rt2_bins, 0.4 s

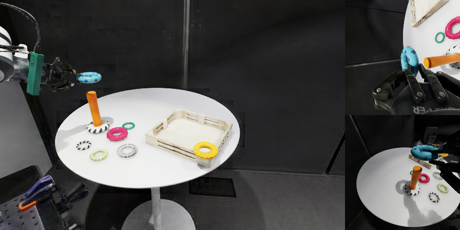R 441 342 265, 93 -4 -37, -37 3 -93, 28. Camera 189 -478 520, 61 63 -48, 72 -69 0

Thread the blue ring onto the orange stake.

0 127 131 117 128 128 128 255
